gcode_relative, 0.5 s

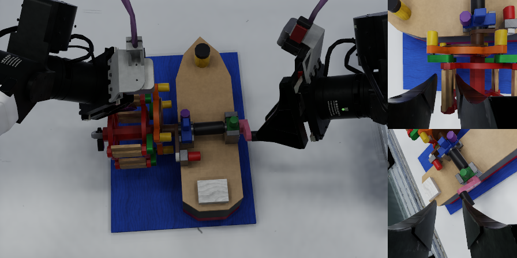R 280 -105 192, 15 83 -53, 79 -42 -45, 37. L 336 102 152, 18 -75 -64, -98 -8 -18, 24. Camera 4 4 860, 37 0 -93, 2 -100 1

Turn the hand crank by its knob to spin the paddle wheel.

T1 G91 G1 X4.5 Y2.1 Z-8.2 A-6.1 B-13.4 C15.0 S37.6
T2 G91 G1 X0.0 Y0.0 Z0.0 A0.0 B0.0 C0.0 S23.5
